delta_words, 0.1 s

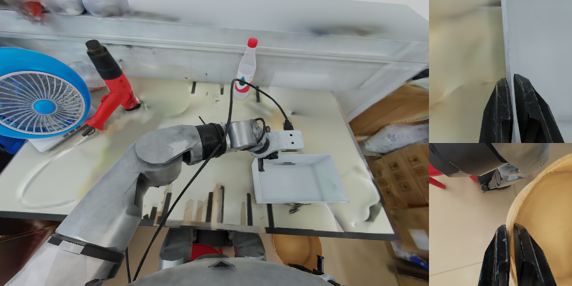R 246 533 -119, -30 93 20, 26 -12 96, 4. L 197 399 174, 66 75 4, -3 8 -100, 4. Camera 473, 4 88 47, 100 -4 0

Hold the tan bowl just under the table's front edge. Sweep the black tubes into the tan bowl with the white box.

R right 0 tipaway 0 close 2 L right 1 down 1 near 41 tipnear 2 cw 2 close 4
